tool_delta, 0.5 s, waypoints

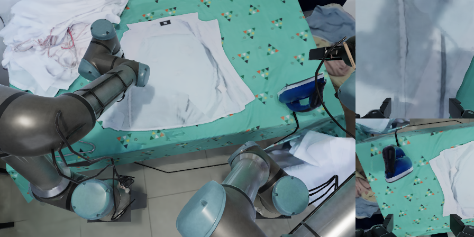R 421 610 392, -3 89 46, -100 -2 -3, 88. L -240 974 522, -1 100 -1, -100 -1 -2, 87. Camera 1013, 0 95 32, 100 0 0

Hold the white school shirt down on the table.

R638398640473474472500 L500500500500500500500
